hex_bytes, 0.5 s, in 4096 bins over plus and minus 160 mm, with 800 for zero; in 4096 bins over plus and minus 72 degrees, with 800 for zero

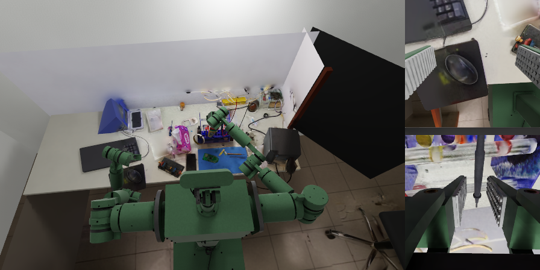R 37 1224 834, -18 88 44, -98 -17 -6, 24. L -454 1197 529, -1 95 31, 100 -1 4, 85. Camera 1395, -2 86 50, 100 2 0

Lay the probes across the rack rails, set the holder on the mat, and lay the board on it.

73F86B5EB7FC7CA804B3B7E790B86579181F951139
